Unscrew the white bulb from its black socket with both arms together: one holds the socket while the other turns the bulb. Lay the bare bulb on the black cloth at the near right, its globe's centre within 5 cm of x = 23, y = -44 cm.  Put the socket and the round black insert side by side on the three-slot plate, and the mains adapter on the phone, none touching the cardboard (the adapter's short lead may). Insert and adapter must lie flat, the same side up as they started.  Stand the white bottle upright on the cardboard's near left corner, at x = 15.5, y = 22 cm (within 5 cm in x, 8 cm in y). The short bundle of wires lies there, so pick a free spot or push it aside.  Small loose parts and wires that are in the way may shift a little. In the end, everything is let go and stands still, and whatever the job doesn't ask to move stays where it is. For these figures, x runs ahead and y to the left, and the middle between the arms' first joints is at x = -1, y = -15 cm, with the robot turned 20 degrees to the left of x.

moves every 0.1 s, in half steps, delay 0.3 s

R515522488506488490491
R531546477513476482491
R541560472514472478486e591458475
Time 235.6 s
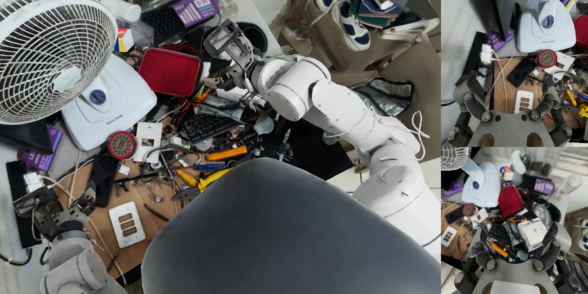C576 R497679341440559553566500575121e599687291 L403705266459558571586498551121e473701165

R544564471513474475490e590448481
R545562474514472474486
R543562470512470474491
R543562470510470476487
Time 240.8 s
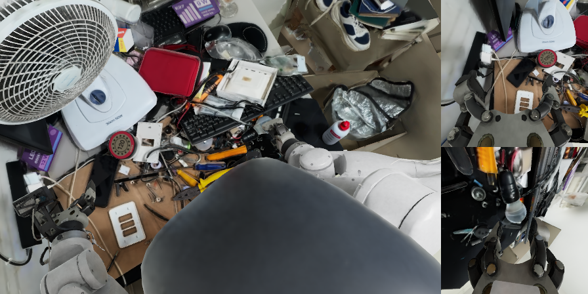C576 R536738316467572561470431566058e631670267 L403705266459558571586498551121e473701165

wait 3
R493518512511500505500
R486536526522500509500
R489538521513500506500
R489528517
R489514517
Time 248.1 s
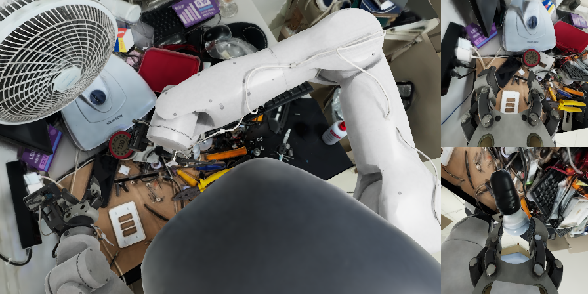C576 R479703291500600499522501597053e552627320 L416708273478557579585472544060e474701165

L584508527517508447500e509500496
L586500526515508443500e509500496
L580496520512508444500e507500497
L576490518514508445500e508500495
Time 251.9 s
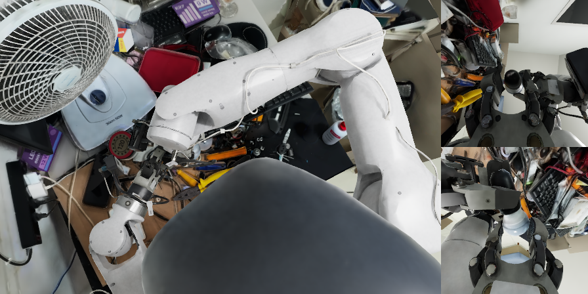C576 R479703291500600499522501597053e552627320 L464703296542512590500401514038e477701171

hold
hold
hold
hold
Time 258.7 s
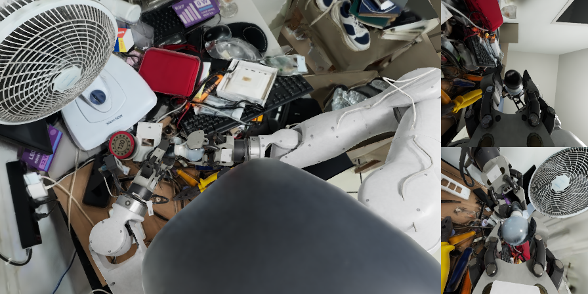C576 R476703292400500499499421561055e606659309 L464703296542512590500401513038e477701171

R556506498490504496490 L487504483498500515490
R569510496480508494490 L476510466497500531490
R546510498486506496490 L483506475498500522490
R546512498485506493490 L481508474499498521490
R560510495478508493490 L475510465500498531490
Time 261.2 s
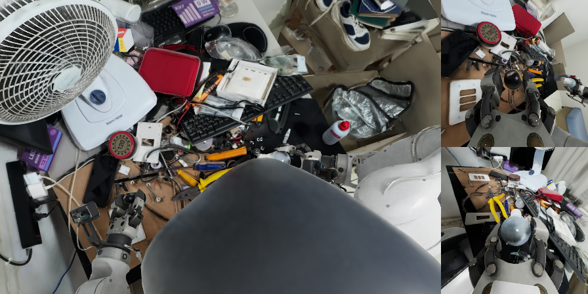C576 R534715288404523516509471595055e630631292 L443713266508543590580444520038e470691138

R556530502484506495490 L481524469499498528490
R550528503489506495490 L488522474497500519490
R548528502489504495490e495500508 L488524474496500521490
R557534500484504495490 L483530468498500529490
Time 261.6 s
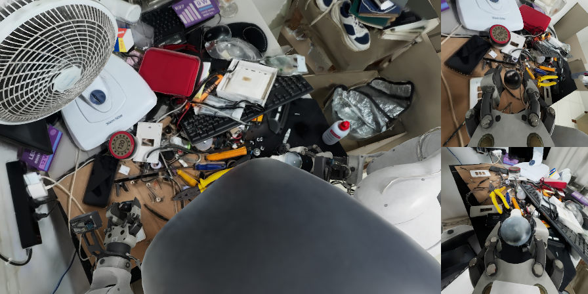C576 R543720288405527517511480597055e630629291 L439716261499545589589459521038e471687132

R546530498490504494490 L489528472497500519490
R546528498489504495490 L489534469496498521490
R557532500484504495490 L480536464498498529490
R547530501489504495490 L490536468495500518490
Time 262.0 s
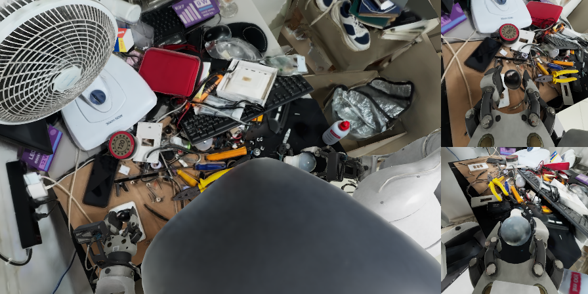C576 R555726289407532518515489598055e630629292 L436722255490545589595477522038e474683127

R535536501492502497490 L491542473495500518490
R532544499492502497490 L487546475498500522490
R529540499495502497490 L494548475497498517490
R517534496 L497540486497498508490
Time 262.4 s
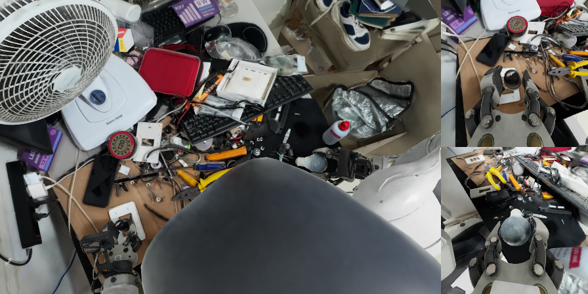C576 R563731289408535518518496598055e629631293 L432727250482543588597493523038e475680124

R509530496 L502538494
R507526497 L499532497
R506522499 L500524500
R504518500 L500520500
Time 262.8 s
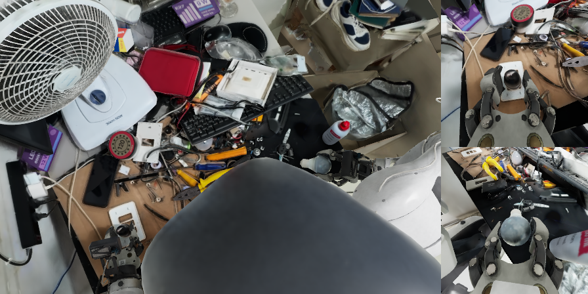C576 R567738289409537518519499598055e628637294 L431735246477542588597503524038e476680124

R503514499 L500516500
R503512499 L500514500
R504512498 L499514502
R503512499 L500514500
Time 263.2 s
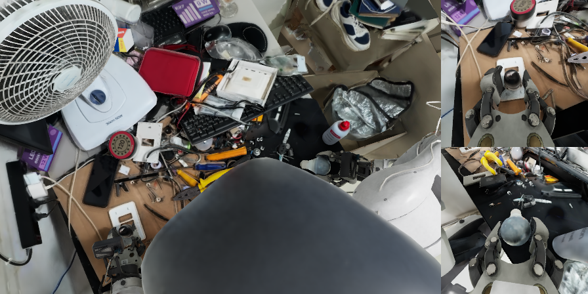C576 R568743289409537518519499598055e627642296 L431740246477542588597503524038e476681125

R503512499 L500514500
R503506499 L500508500
R503504499
R503504499
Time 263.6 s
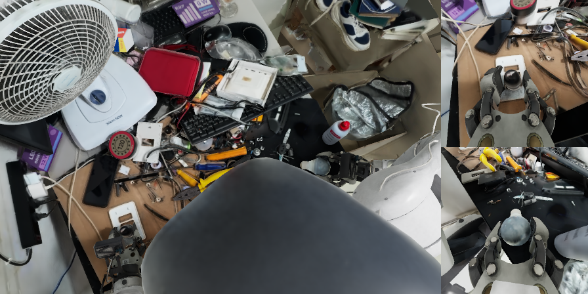C576 R569744289408536518519499598055e626644296 L431742246477542588597503524038e476682126

R503504499
R503504499
R503504499
R503504499
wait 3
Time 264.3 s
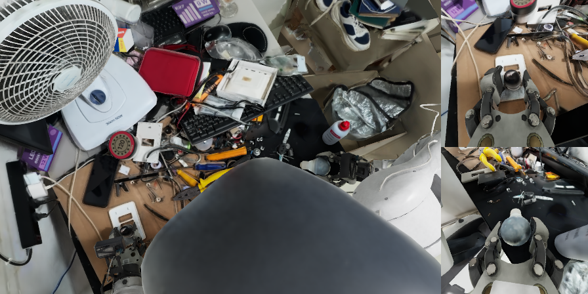C576 R569745289409536518519499598055e626644296 L431743246477542588597503524038e476682126

hold
R500500500500500500526 L500502500500502500524
R500500500500500500526 L500502500500502500524
R497498501500500500520 L498500499500500500519
R497496501
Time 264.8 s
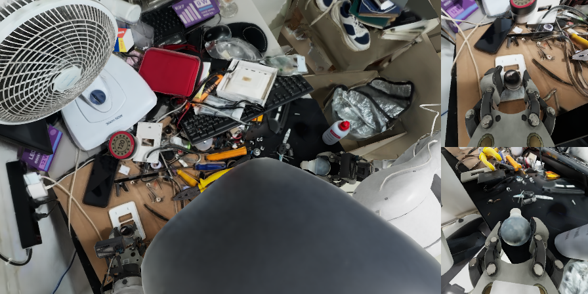C576 R569745289409537517519499598059e626644296 L431743246477542588597503524041e476682126

R499496502
hold
hold
R524472496 L500466496
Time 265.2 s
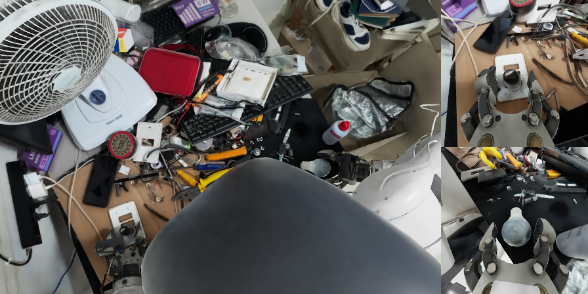C576 R569745289409537517519500598079e626644296 L431743246478542588597503524060e476682126

R549446490 L502434489
R566438492 L502418489
R569440496 L502418489
R563452516500500493500 L493422503503498502500
R558464532497500486500 L487428513508496503500
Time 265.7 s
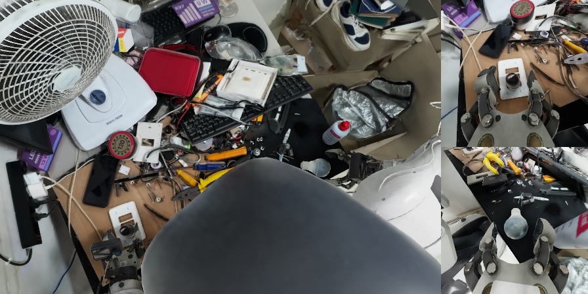C576 R576736288408536517518499598079e628636294 L431732245478542588597502524060e476679122

R542474534499502487500 L487446513506498502500
R537478542500502488500 L485448516506496502500
R537478550499500487500 L481440523508496503500
R539478558500500486500 L478432527511496505500
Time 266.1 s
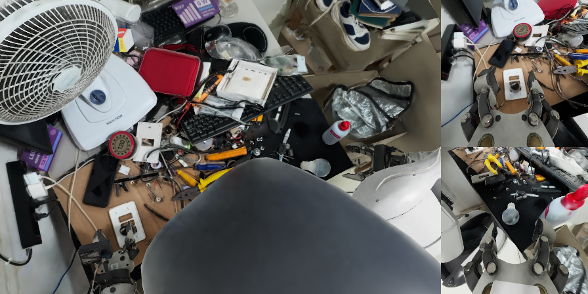C576 R588729293411542517518500598079e630624291 L430718247476539589597502525060e476676120

R526482564499500483500 L476434527511496505500
R511486569499500483500 L477434528511496502500
R502484568500500486500 L478432527510496504500
R500488538500500493500 L478432527510496504500
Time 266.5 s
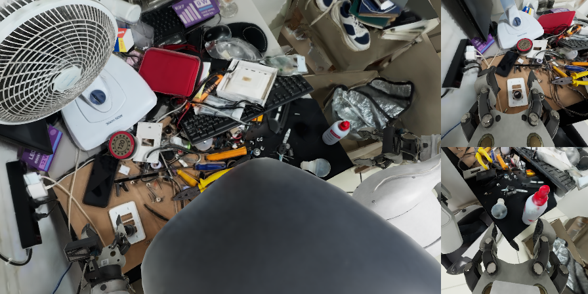C576 R594725303416552516519500598079e630616288 L426706251473533590596503528060e474678122

R500494512 L477432528510496504500
L477432528511496505500
L478432527512496503500
L478432527511496502500
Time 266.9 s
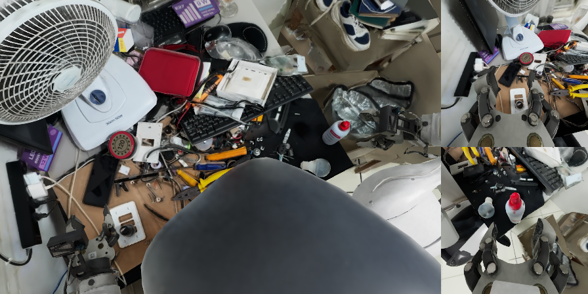C576 R594723312419557516518499598079e629611286 L422693257470527591595502531060e471682126

L478432527510496504500
L478430527511496505500
L479430529511496505500
L482432529511496502500
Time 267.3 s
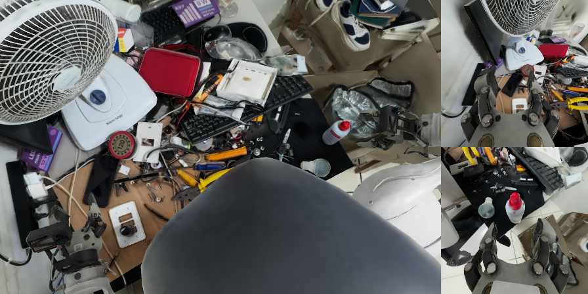C576 R594723312419557516518499598079e629611286 L418682261467521592594502534060e467686131

L482432529511498502500
L480432528511498505500
L480438525510496504500
L488462516506498502500
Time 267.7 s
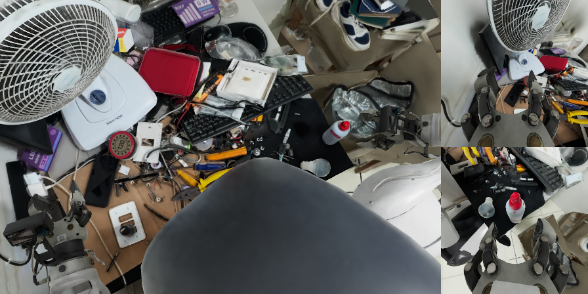C576 R594723312419557516519499598079e629611286 L414668267464514592593501537060e461690140

L491470514506498502500
L489474514
L491472514504498500500
L493474512
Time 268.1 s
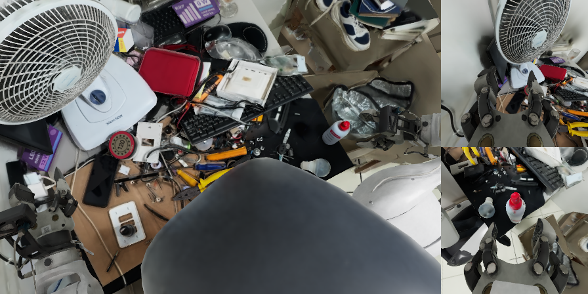C576 R594723312419557515518500598079e629611286 L410658271462508592592501538060e455692147

L494482510
L493486507502500501500
L494490506503498502500
L494492506
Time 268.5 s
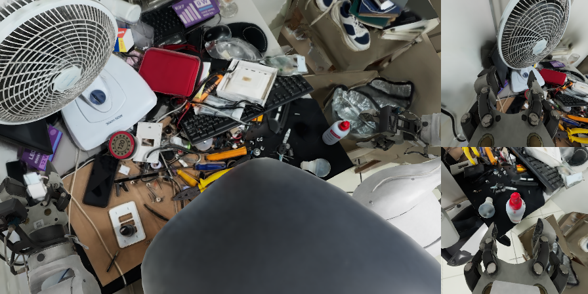C576 R594723312419557515518500598079e629611286 L409652273461505592592501539060e452693152

L497492505
L497490505
L497492505
L498496503
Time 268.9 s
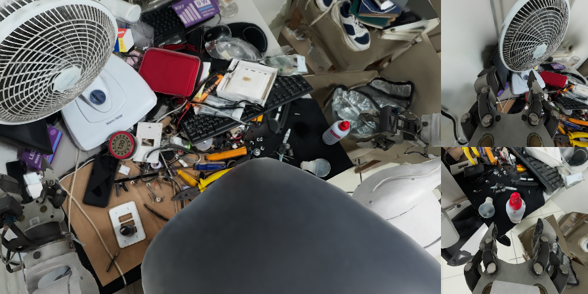C576 R594723312419557515518500598079e629611286 L408650274460504592592501540060e451693154

hold
hold
hold
hold
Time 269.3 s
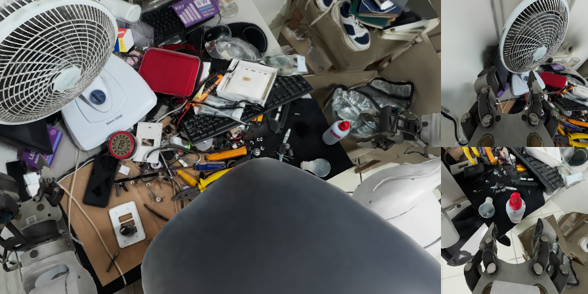C576 R594723312419557515518500598079e629612286 L408648274460503592592501540060e450693155

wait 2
R476518504
R451534510
R443532511
R450526511
R458526511
R466518509
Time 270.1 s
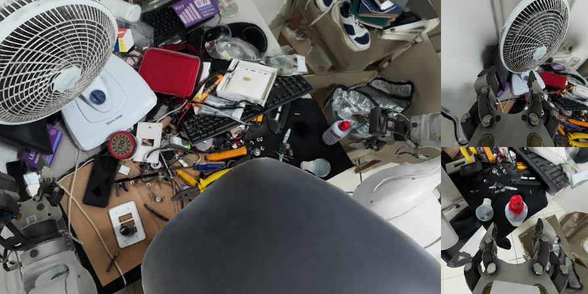C576 R589728312420558515519500598079e630614287 L408649275460504591592501540060e450693155

R474510507
R487504506502500501460
R494500506502500501460
R500498504502500501460
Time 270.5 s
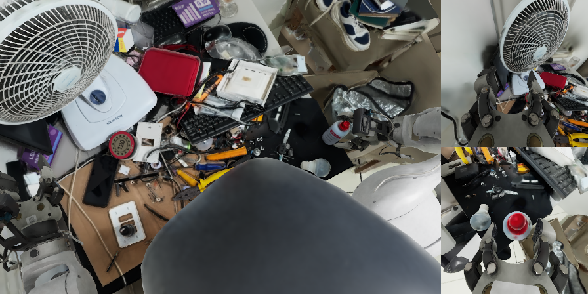C576 R582733313419557515518500598079e630618289 L408649275460504591592501540060e450693155

R500498504502500501478
R500498504502500501483
R500498504502500501483
R500498504502500501483
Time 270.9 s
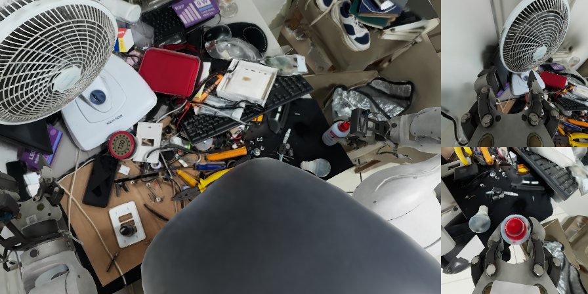C576 R581733314419557515518500598042e630619289 L408649275460504591592501540060e450693155

R499480502
R498462499
R492432497501488498490
R484410495501476498490
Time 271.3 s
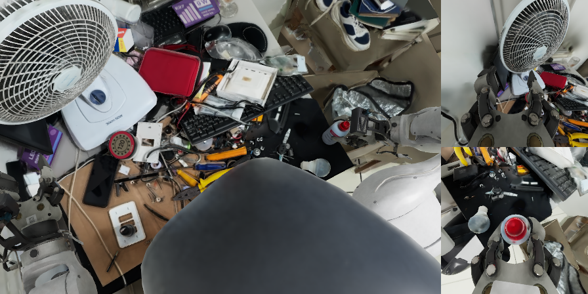C576 R580732314419556515518500598042e630617288 L408649275460504591592501540060e450693155

R491440504503486499490
R498480506
hold
hold
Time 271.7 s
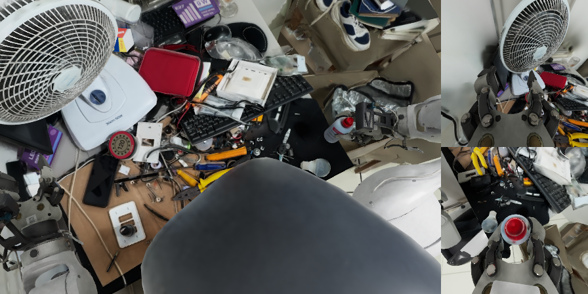C576 R578719313418557507508499600042e629609284 L408649275460504591592501540060e450693155

hold
R472496492500498500490
R442492483500496500490
R426486479499494502490
R451490488
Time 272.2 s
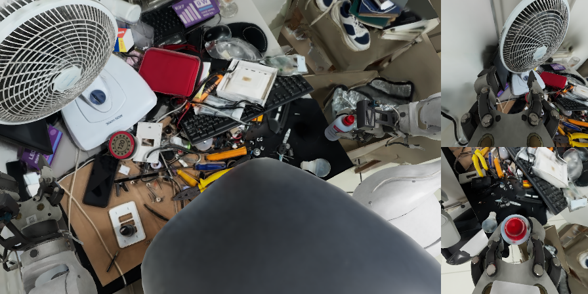C576 R577719313418557507508499600042e629607284 L408649275460504591592501540060e450693155

R451490488501496503490
R440492483502496501490
R426486479501494503490
R450490485
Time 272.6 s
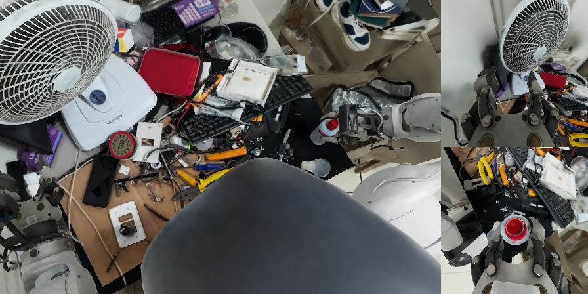C576 R566717309418557504505500600042e629606283 L408649275460504591592501540060e450693155

R449490487501496503490
R438492482500496500490
R422486477501494503490
R447488486
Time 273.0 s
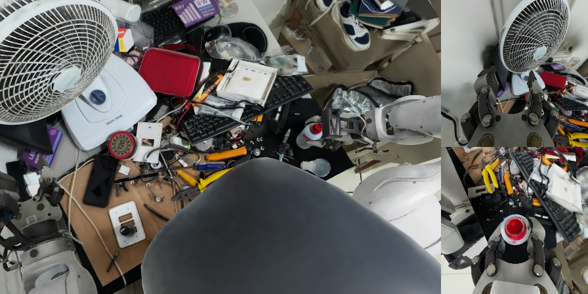C576 R555716306418557502502500600042e629607283 L408649275460504591592501540060e450693155

R447490486501496503490
R438492482500496500490
R423486475501494503490
R446488485
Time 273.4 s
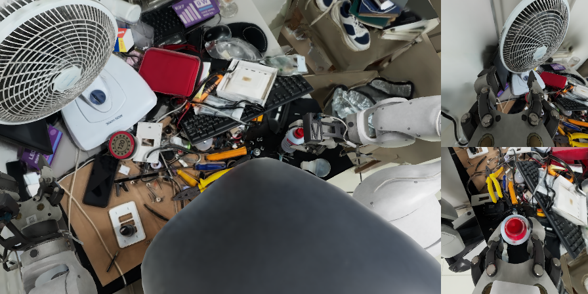C576 R543715302419558500500499600042e629609285 L408649275460504591592501540060e450693155

R447488483500494504490
R437492479
R423488475499494502490
R446488480499494502490
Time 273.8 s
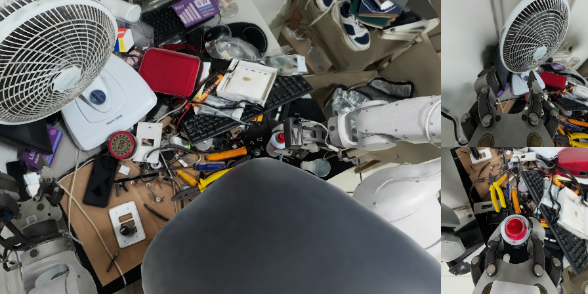C576 R533713299418558498497499600042e630613287 L408649275460504591592501540060e450693155

R446488480500494504490
R441494474501494503490
R427488466500494504490
R449490475500496504490
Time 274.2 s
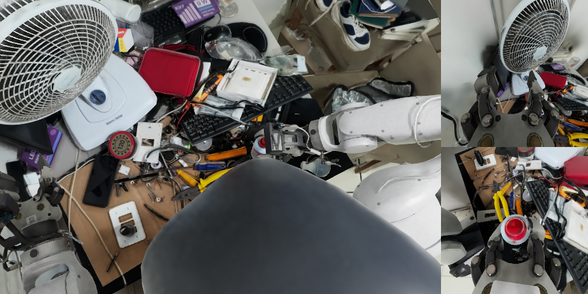C576 R521712295419558495494500600042e629621291 L408649275460504591592501540060e450693155

R452490472497492505490
R445496468498490503490
R430494461500490504490
R453494473500494504490
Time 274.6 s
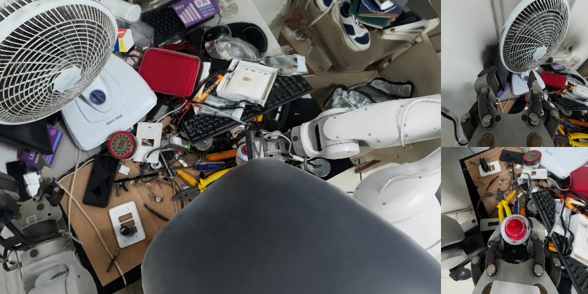C576 R511711290418557492490500600042e628631295 L408649275460504591592501540060e450693155

R455494469498494503490
R448500462500494500490
R436496452501492503490
R454494464500494504490
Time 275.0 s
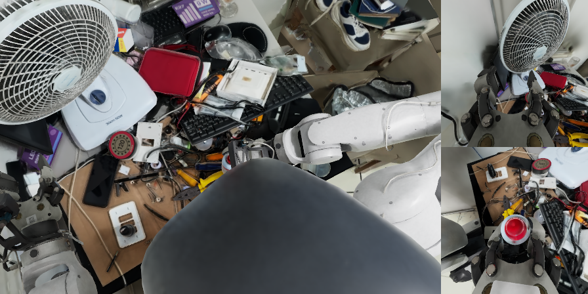C576 R501711284419556487485501599042e623642299 L408649275460504591592501540060e450693155

R457496463501496503490
R451502457503496499490
R441498444499492502490e445584501
R458496462e462562497
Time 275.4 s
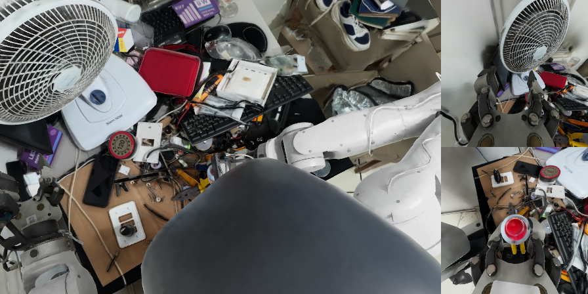C576 R492712277419557485481500598042e617654303 L408649275460504591592501540060e450693155

R458498462498496503490
R450504456500494500490
R441502444499492502490
R456496461498494503490
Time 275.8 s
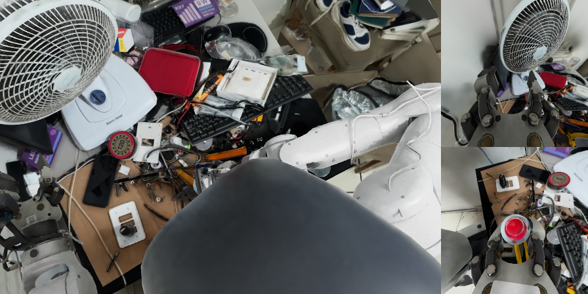C576 R483712269420557482478499598042e608666303 L408649275460504591592501540060e450693155

R459498460499494502490
R451502457500494500490
R443498445498492503490
R458496462498494503490
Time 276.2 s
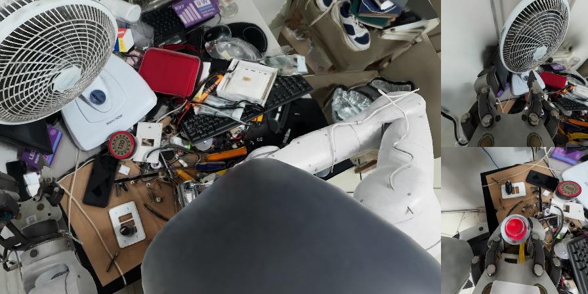C576 R473714260421558479474499597042e596677303 L408649275460504591592501540060e450693155

R460500463499494502490
R450502456502492501490
R443500445500492500490
R458498462499494502490
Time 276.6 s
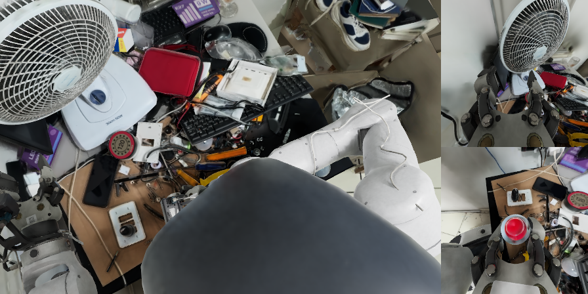C576 R465714252421557476470500595042e586683301 L408649275460504591592501540060e450693155

R460498463499494502490
R451502457502492501490
R443500445501492503490e433524467
R461498461499494502490e455518474
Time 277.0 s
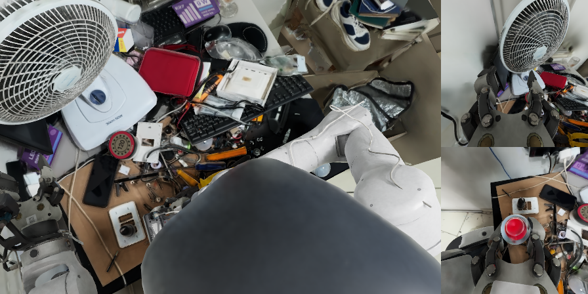C576 R456716244423557472466500594042e573688298 L408649275460504591592501540060e450693155

R462500459497494501490
R451506457500494500490
R443506448500492500490
R459502460499494502490
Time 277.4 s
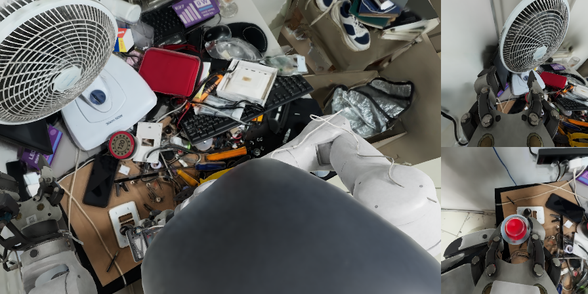C576 R448716236424557469462500592042e563691294 L408649275460504591592501540060e450693155

R460512465
R454526464502496501490
R455528460
R474514474
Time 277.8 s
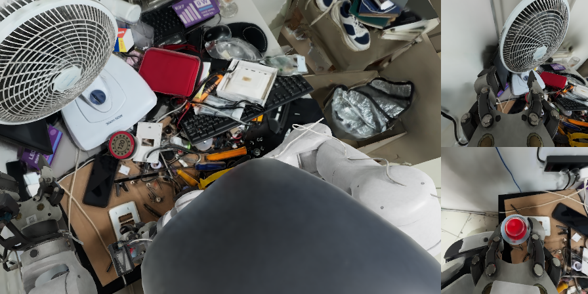C576 R439718228425557466459500591042e553692289 L408649275460504591592501540060e450693155

R485518483
R486528489
R489530488
R490524489
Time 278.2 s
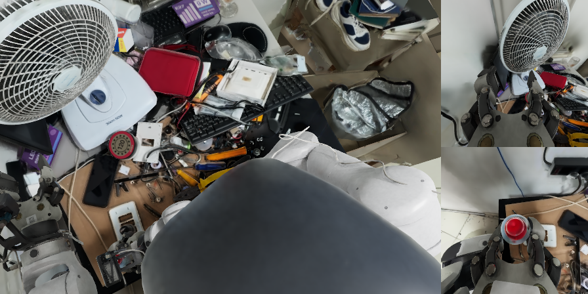C576 R432723223425557465457499590042e547693284 L408649275460504591592501540060e450693155

R492518490
R495514492
R495510492
R495510492
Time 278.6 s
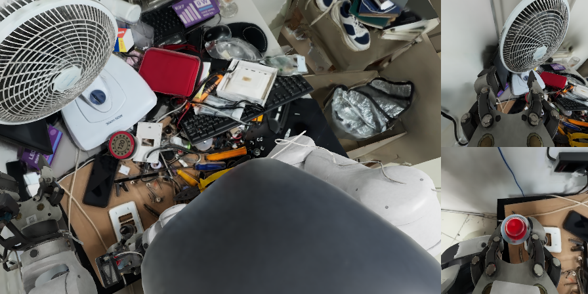C576 R429729221425557465457499591042e545694282 L408649275460504591592501540060e450693155

R495510492
R495510492
R495508492
R496504495
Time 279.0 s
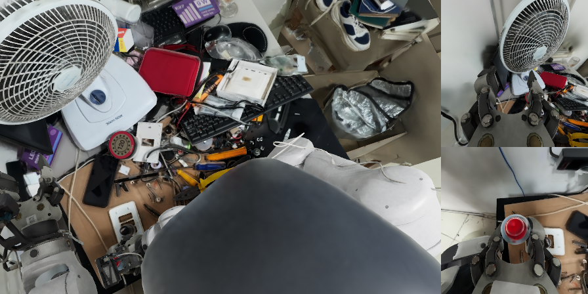C576 R429731221425557465457499591042e545694281 L408649275460504591592501540060e450693155

hold
hold
R500498496
R500498496
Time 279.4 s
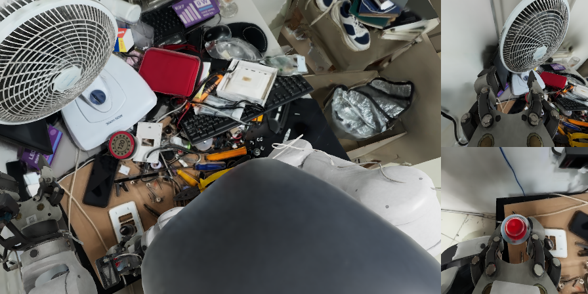C576 R428732220426557465457499590042e544694280 L408649275460504591592501540060e450693155

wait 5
R500500500500500500529
R500500500500500500529
R500500500500500500521
hold
hold
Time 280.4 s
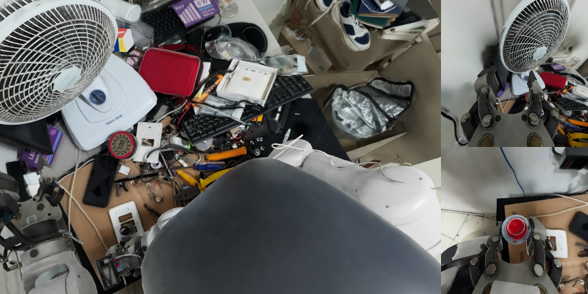C576 R428732220425557465457499590057e544694280 L408649275460504591592501540060e450693155

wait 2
R526480514
R552460526
R560460540501500498500
R557468545
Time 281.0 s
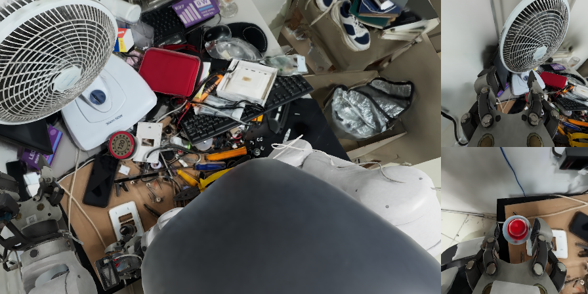C576 R430730220426557465457499590069e547694282 L408649275460504591592501540060e450693155

R544476539502502497500
R543488544504502490500
R548492552506500487500
R548492559509500486500
